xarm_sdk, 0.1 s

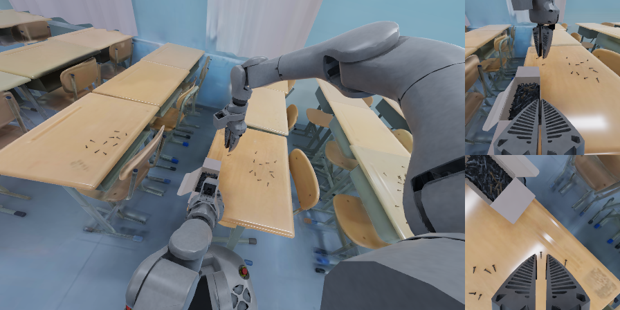R 593 -216 56, 0 0 -100, 95 32 0, 21. L 380 -103 55, 73 -34 -60, -43 -90 0, 2. Base. Head -18 48. Camera 54 8 613, 63 -29 -72, -26 -95 17
right.set_servo_cartesian([593.0, -216.1, 56.3, 179.8, 0.0, 108.5])
right.set_gripper_position(145)
left.set_servo_cartesian([379.9, -103.5, 55.4, -179.9, -53.4, -25.3])
left.set_gripper_position(15)
base.move(0.0, 0.0, 0.0)
head.move(-17.8, 47.6)

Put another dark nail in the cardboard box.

right.set_servo_cartesian([592.8, -216.6, 46.1, 180.0, 0.1, 108.7])
right.set_gripper_position(153)
left.set_servo_cartesian([379.9, -103.5, 55.5, -180.1, -53.4, -25.3])
left.set_gripper_position(0)
